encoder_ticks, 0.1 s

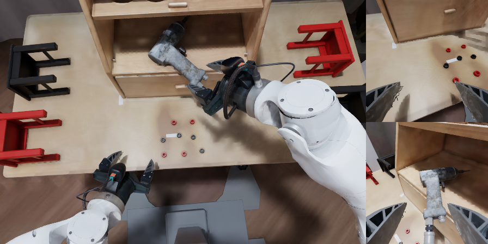R joints -70 -46 68 -126 58 59 -3, 457 -54 246, 60 59 -54, 69 -72 -3, 67. L joints 80 -16 -20 -137 -61 5 46, 301 138 68, 72 -26 -65, -35 -94 0, 88. Camera 191 2 771, 29 -1 -96, -8 -100 -1
1249,1523,2819,617,2711,2722,2015,67,2957,1868,1823,488,1352,2109,2577,88

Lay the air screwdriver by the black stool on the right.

1494,1592,2596,687,2945,2723,1847,66,2957,1868,1823,488,1352,2109,2577,88
